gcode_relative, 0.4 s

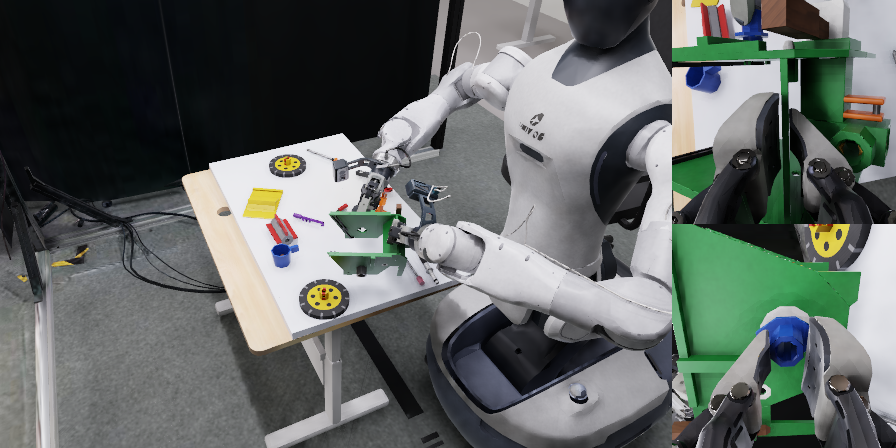R 389 -232 148, 72 57 -39, -19 -38 -90, 19. L 365 -109 180, 3 -88 -47, -87 21 -44, 4. Camera 880 695 971, -32 -71 -63, -91 41 0

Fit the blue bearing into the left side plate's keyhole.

T1 G91 G1 X-0.9 Y1.5 Z-1.9 A1.2 B1.3 C-0.6 S0.0
T2 G91 G1 X0.0 Y0.0 Z0.0 A0.0 B0.0 C0.0 S0.0
